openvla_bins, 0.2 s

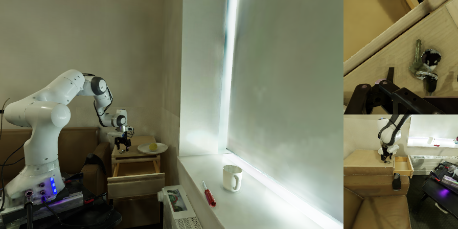R -408 301 1413, -2 99 14, -92 -7 39, 87. Camera 520, 2 -99 -14

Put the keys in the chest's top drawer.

128 128 128 128 128 128 254
